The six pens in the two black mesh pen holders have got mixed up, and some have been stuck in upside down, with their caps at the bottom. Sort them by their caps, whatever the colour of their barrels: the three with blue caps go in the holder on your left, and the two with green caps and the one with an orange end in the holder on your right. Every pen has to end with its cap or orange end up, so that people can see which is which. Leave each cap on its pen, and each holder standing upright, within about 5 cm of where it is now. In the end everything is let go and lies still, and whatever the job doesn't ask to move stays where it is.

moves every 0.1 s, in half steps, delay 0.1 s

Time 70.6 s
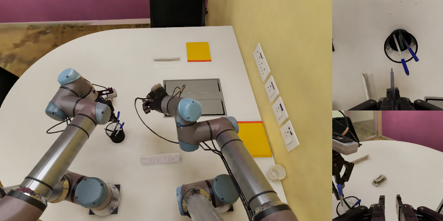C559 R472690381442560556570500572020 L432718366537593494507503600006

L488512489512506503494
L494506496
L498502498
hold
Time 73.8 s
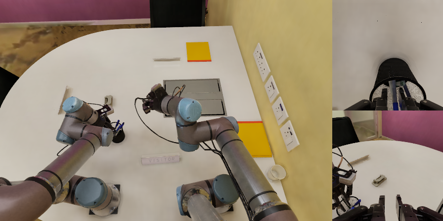C559 R472690381442560556570500572020 L422749369532594506481500598021

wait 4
L500466500
L500432500
L500400500
L500378498
L500402498514542505500
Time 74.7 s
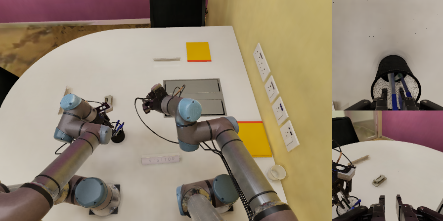C559 R472690381442560556570500572020 L422739370532594506481500598021

L500430498528582507500
L500460498542622510500
L500480498550648510500
L500490500554660510500
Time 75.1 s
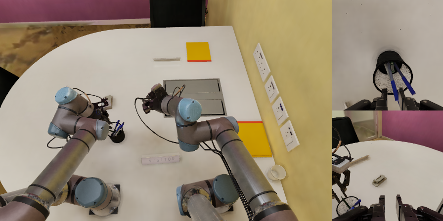C559 R472690381442560556570500572020 L422733369532595506516488598021

L500496500556668511500
L500498500558670511500
L500500500558674511500
L500500500559676513500
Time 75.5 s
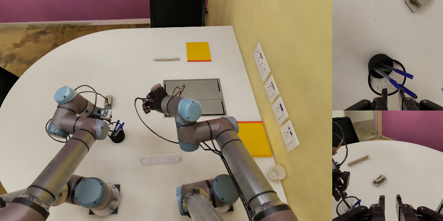C559 R472690381442560556570500572020 L422732369532595506573471562021

L500500500561680513500
L500502500561682513500
L500502500561686513500
L500502498563688513500
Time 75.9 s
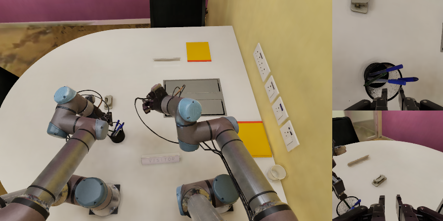C559 R472690381442560556570500572020 L422732370532595506595469496021

L500502498563692513500
L500502498552654510500
L500502498538614508500
L500502498526576505500
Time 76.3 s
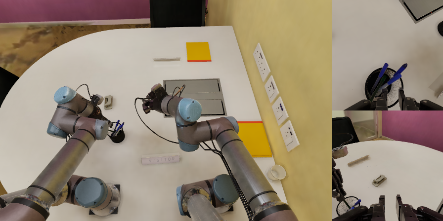C559 R472690381442560556570500572020 L422732370532595507573480434021

L500502498514542503500
L500502498506522500500
L500502498502510500500
hold
